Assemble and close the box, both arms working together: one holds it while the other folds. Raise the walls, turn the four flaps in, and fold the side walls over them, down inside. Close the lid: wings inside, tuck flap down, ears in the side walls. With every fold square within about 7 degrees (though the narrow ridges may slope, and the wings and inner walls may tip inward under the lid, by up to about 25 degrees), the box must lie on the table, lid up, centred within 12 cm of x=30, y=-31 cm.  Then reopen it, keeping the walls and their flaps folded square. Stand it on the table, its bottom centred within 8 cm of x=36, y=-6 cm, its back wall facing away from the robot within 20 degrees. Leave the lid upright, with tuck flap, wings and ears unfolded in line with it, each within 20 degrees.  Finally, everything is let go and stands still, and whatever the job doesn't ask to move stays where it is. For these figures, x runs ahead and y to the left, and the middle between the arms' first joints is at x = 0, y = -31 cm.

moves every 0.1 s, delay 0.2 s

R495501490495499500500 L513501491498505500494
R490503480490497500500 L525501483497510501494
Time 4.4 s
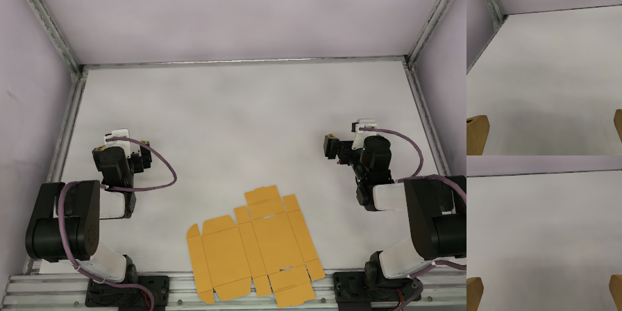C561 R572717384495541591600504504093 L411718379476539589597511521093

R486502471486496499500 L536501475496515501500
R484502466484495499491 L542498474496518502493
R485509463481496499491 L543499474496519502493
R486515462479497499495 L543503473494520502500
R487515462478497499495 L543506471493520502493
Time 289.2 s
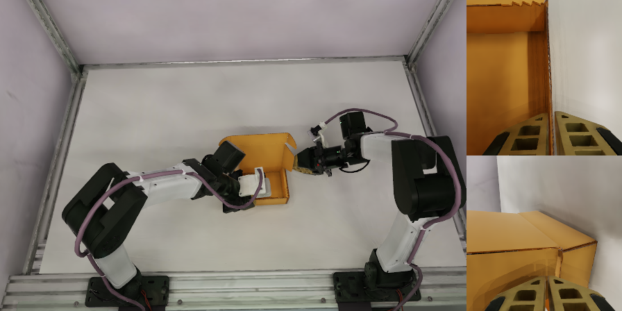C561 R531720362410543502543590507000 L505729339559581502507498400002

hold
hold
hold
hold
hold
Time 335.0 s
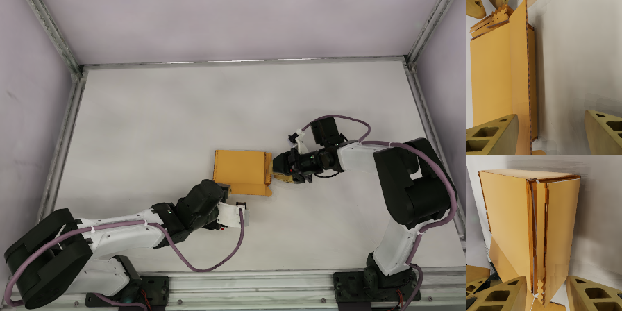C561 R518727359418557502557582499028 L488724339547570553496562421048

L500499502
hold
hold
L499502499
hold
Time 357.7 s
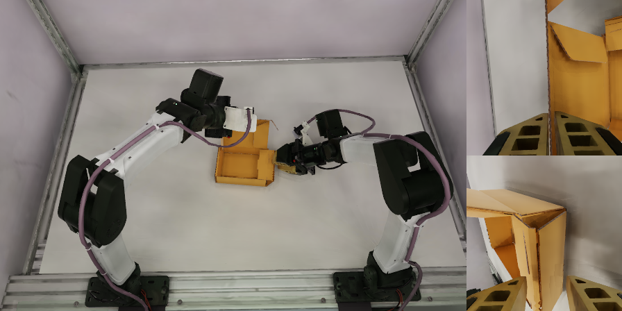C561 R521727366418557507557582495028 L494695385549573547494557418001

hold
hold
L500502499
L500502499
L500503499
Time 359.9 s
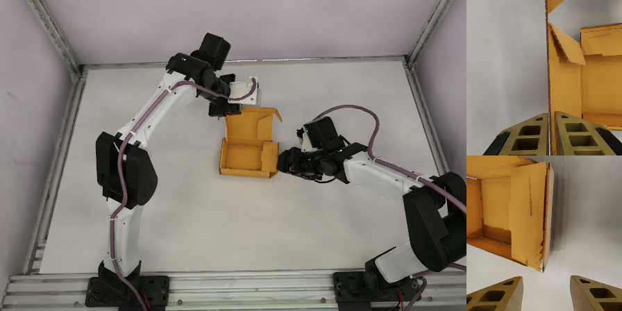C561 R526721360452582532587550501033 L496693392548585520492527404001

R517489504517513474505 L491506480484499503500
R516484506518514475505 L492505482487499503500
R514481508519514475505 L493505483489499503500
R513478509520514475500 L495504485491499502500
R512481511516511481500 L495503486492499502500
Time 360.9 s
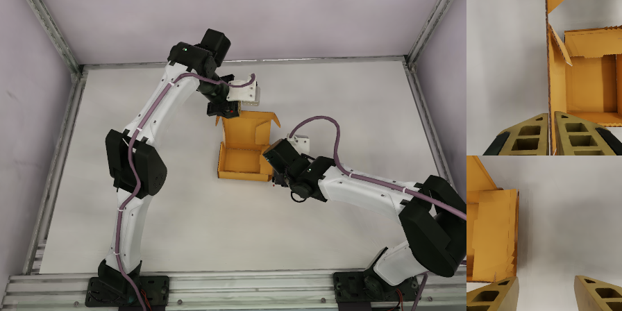C561 R529719359499582557600506493040 L495694388546588507492511401001

R504491505504503497500 L499503499
R502492504503502499500 L498503499
R500494502 L499503499
R500498500 L499503499
R499498499 L499503499
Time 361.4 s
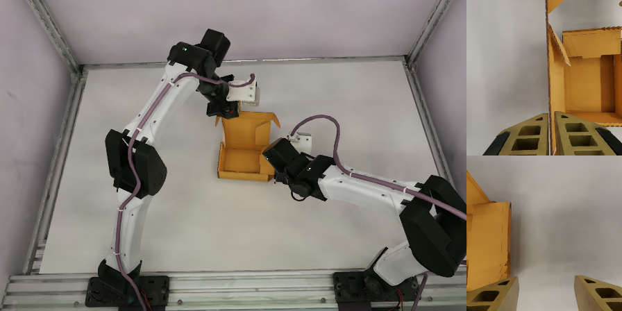C561 R531717360504580560599503489040 L495694388546588506492511401001

L499503499
L499502499
L499503499
L499502499
R492501510500499501500 L499502499
R484503520500498501500 L499502499
R475507523 L499502500
R473515520 L499502499
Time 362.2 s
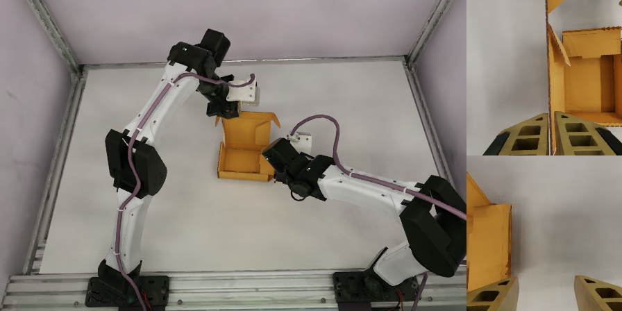C561 R530716361504579561599504489040 L495694388546588506492511401001

R477516513 L499502499
R480515511 L499502500
R481514510 L499502499
R484513510 L499502500
R488515508 L499502500
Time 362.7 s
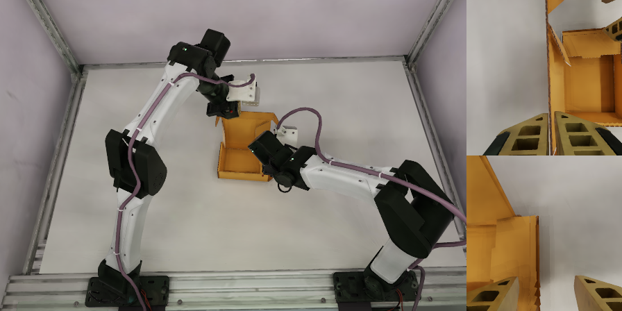C561 R523719366504580560600502491040 L495694388546588506492511401001

R490514507 L499502500
R492514506 L499502500
R492516505 L499502500
R493517504 L499502500
R494519503 L499502500
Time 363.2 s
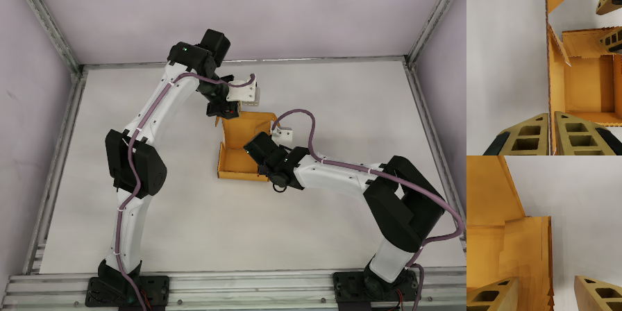C561 R521722367503580560600503491040 L495694387546588506492510401001

R496517503 L499502500
R498515502
R499513502
R499513501
R500513501
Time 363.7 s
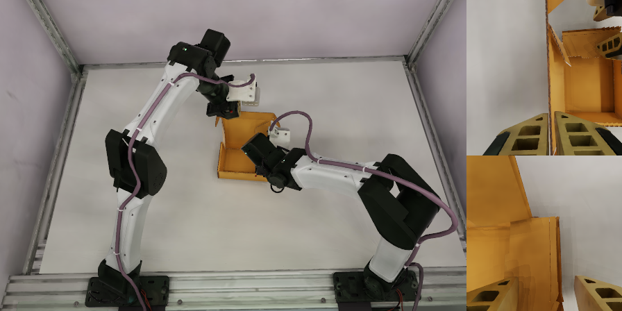C561 R519723368502579561600504491040 L495694387546588506492510401001

R500513501
R501512500
R501509499
R501504500
hold
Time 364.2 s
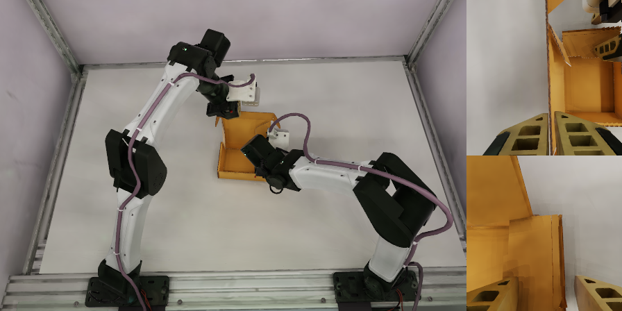C561 R519725368502579561600504491040 L495694387546588506492510401001

hold
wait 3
R499502500
R497504500
R494504500
R491502501
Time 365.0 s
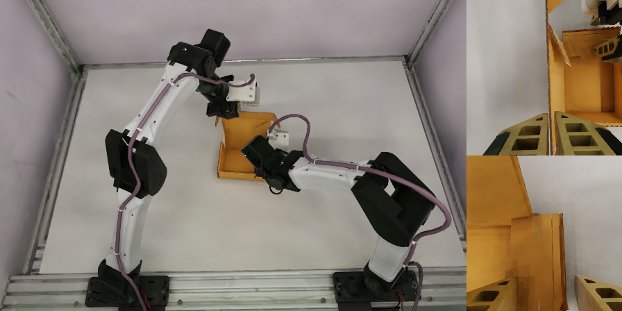C561 R519727368502580561600504491040 L495694387546588506492510401001

R490498502
R489496503
R489494505
R491494505503500501495
R493494505503500501495
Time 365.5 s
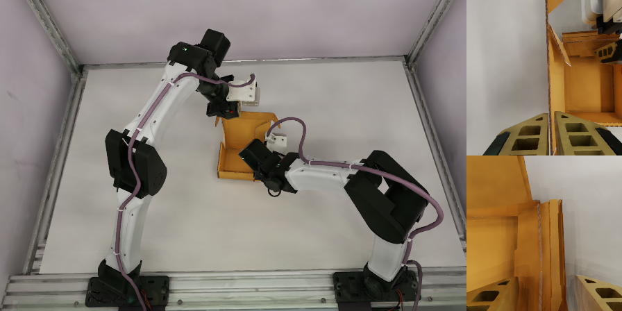C561 R518730367503581559600502491040 L495694387546588506492510401001

R496495505503500501495
R498497504502500501495
R499498503502500501495
R499498503501500501495
R500499502501500500495
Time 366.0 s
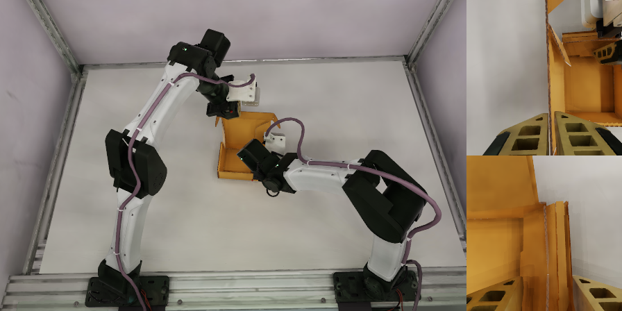C561 R517730368503580560600503491032 L495694387546588506492510401001

R500498502501500500495
R500498501
R500499502
hold
hold
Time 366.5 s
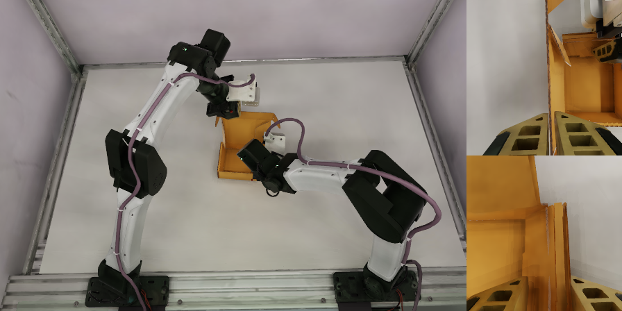C561 R517730368502580560600504491026 L495694387546588506492510401001

R501500501500500500495
R501500500500500500495
R502501500500500500495
R502502499500500500495
R503502499500500500495
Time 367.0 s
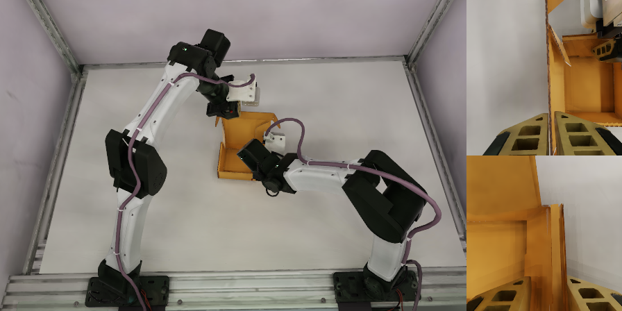C561 R517730368502579561600504491021 L495694387546588506492510401001

R504501500500500500495
R504500500500500500495
R504500500500500499495
R504499500500500499495
R504499500
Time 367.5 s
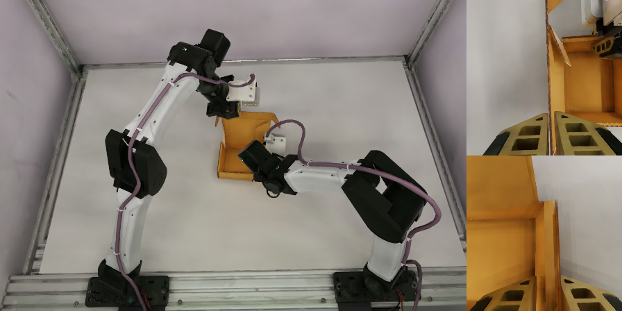C561 R517731368502579561600504491012 L495694387546588506492510401001

R504499500
R503499500
R503499500
R503499500
R503499500
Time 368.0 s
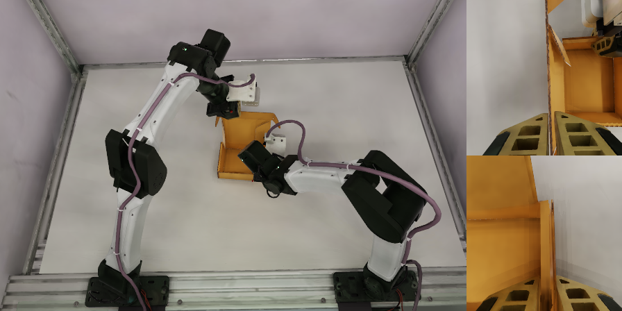C561 R517731368502579561600504491007 L495694388546588506492510401001

R503499500
R503499500
R503499500
R503499500
R503499500
R503499500
R503499499
R503499499
R503499499
R502499499
R502499499
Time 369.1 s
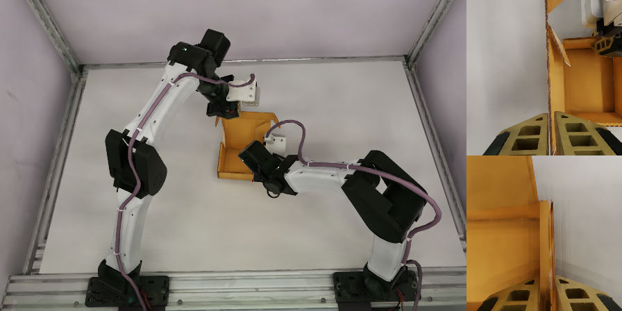C561 R517731368502579561600504492007 L495694388546588506492510401001

R502499500
R501499500
R501498500500500500510
R501499500500500500510
R500499500500500500506
R497498501
R497498501
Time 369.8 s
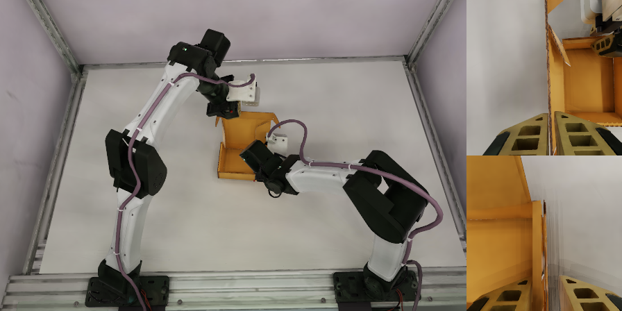C561 R518731368502579561600504491016 L495694388546588506493510401001

R497498501
R497498501500500501510
R497498501500500501510
R496498501500499501506
R494499500
R494498501
R494498501
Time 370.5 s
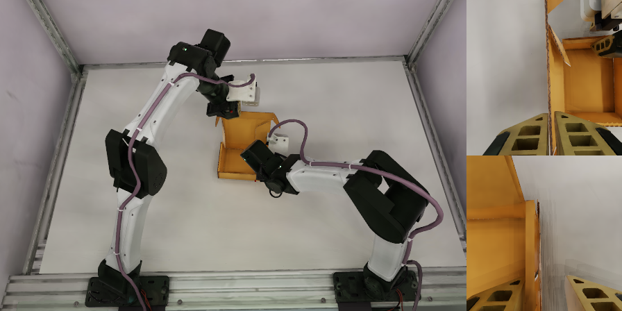C561 R519731368504580560600502490026 L495694388546588506493510401001

R494498501
R495499500
R495500500
R496500500
R496500500
R497500500
R497500500
R497500501
R497500500
R498500501
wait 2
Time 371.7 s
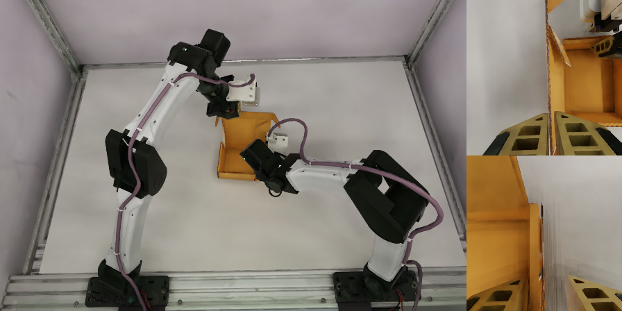C561 R519730368503580560600503491026 L495694388546588506493510401001

R498499501501500501514
R498497501501500501514
R498493502501500501508
R498490502
R498486500
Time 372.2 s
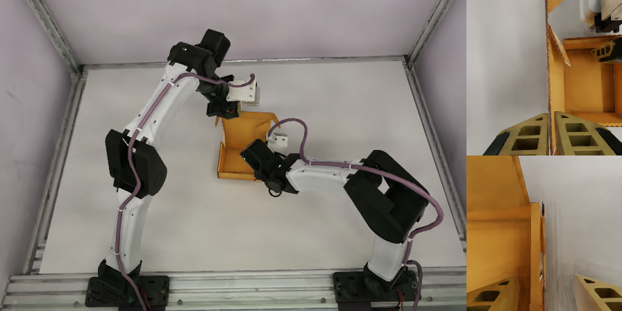C561 R519730368503580560600503491039 L495694388546588506493510401001

R500485498
R502483494
R503484492
R503483490
R503483488498500497500
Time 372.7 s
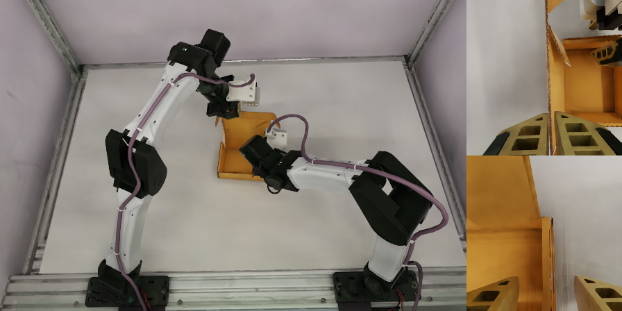C561 R517726369501578562599506491039 L495694388546588506493510401001

R502482487498500497505
R502480487498501497505
R503480489498502498505
R503479490498502498500
R505485493503504496500
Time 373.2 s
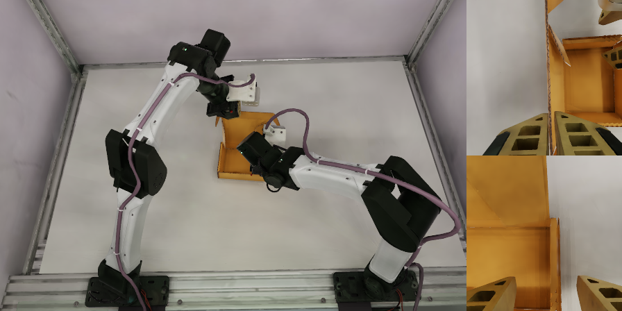C561 R515719367499579562600506493044 L495694388546588506493510401001

R505492494507506494500
R506497496511508492500
R507498500513510491500
R509500503515511491500
R509503505515511491500
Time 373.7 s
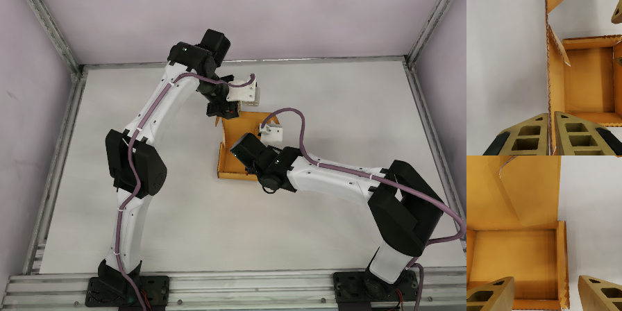C561 R513713366500576565600506493046 L495694388546588506493510401001

R507506506516511491500
R507508506516511490500
R506508505517511490500
R507506505517511491500
R506504505518511491500
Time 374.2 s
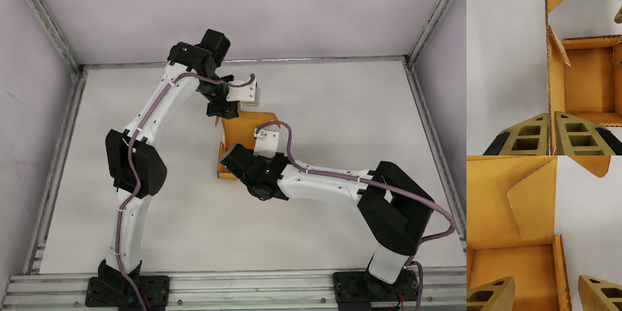C561 R512711367512563577599500485046 L495694388546588506493510401001

R506503505518511492500
R505502505518511491500
R505501505518510492500
R503499505519510492500
R503497505520510492500
